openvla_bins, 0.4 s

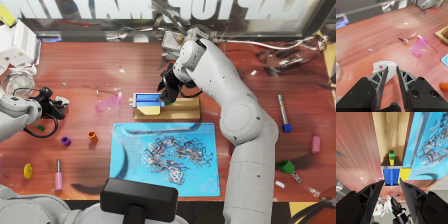R -33 -63 1124, -50 39 77, 1 89 -45, 44. L -398 -29 1178, 30 -14 94, 87 45 -21, 24. Camera 1121, 0 -42 -91

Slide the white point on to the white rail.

128 128 128 128 128 128 137 129 126 126 130 129 127 0
